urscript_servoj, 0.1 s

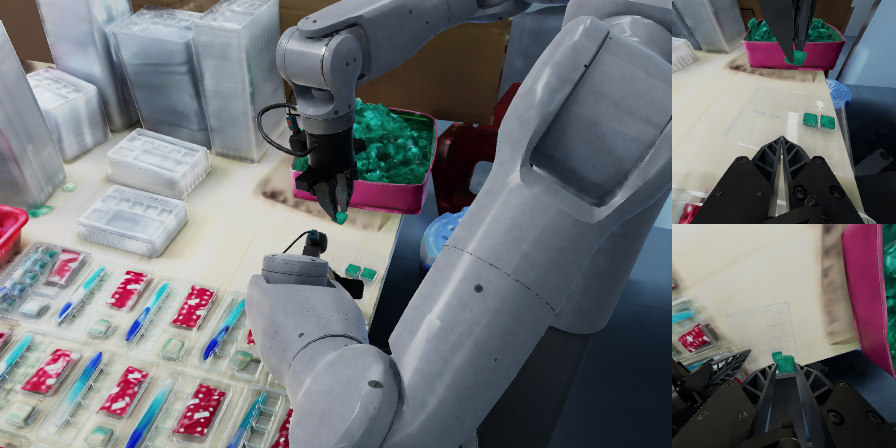R joints -24 -59 2 -93 166 18 -84, 341 -44 94, -17 3 -99, -16 -99 0, 19. L joints 71 -38 -27 -100 -29 13 -22, 326 37 20, 26 -72 -64, -94 -34 0, 0. Camera -28 677 759, 35 -68 -65, -88 -47 2
servoj([-0.4207, -1.0384, 0.0391, -1.6275, 2.9026, 0.3152, -1.4631]) # right
rq_move(195) # right
servoj([1.2471, -0.6572, -0.4799, -1.7407, -0.4992, 0.2194, -0.3768]) # left
rq_move(255) # left

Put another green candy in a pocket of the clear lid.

servoj([-0.3872, -1.1013, -0.0521, -1.6212, 2.8976, 0.3331, -1.4123]) # right
rq_move(217) # right
